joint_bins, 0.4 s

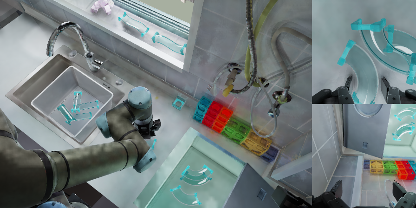R joints 44 -126 109 -96 -71 -42, 377 -285 628, 48 -3 -87, 1 100 -3, 88. L joints 71 -81 131 -141 -91 -61, 438 197 220, 0 -1 -100, -68 74 0, 52. Camera 166 -47 1156, 39 27 -88, 56 -83 0

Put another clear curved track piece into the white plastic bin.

128 128 128 128 128 128 255 128 128 128 128 128 128 32
